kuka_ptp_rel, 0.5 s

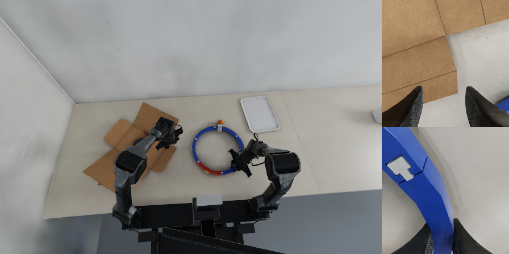R joints 1 100 -36 29 42 39, 204 -229 26, -15 30 -94, -88 -47 -1, 18. L joints -30 115 -83 0 61 -66, 345 106 90, 2 -2 -100, 60 -80 2, 43. Camera -99 27 1070, 49 -3 -87, -7 -100 0

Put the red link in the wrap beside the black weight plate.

R: PTP_REL {A1 0.16, A2 0.23, A3 -0.38, A4 0.00, A5 0.24, A6 0.87}
R: GRIP(0.0)
L: PTP_REL {A1 -8.66, A2 3.26, A3 -4.13, A4 -0.12, A5 0.87, A6 -4.13}
L: GRIP(45.9)
